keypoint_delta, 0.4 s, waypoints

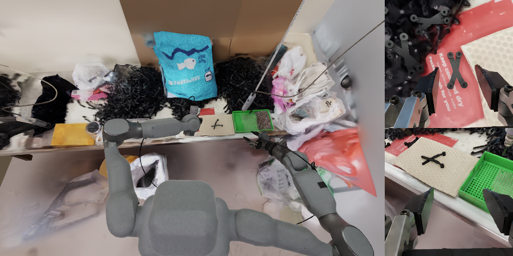R 339 1048 410, -47 59 65, 81 0 58, 59. L 42 1147 559, 11 86 49, 98 -1 -22, 40. Camera 1203, 1 92 40, 100 -2 0

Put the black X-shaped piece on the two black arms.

R500500500496500497503500503 L501542504495500503503500500
